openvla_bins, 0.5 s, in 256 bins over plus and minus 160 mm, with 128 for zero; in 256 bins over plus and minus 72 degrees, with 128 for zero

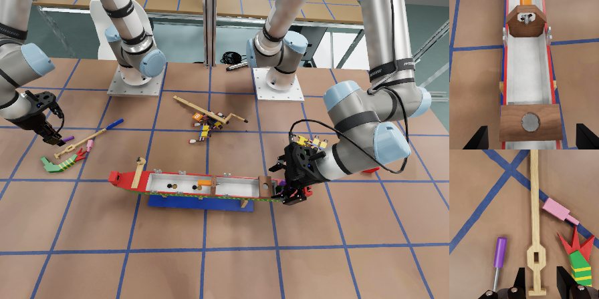R -624 -35 709, -5 48 87, 67 66 -33, 34. L 146 109 588, -56 40 73, 4 -86 50, 85. Camera 706, 6 -50 -86

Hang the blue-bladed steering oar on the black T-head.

126 139 147 127 129 128 96 128 128 128 128 128 128 246
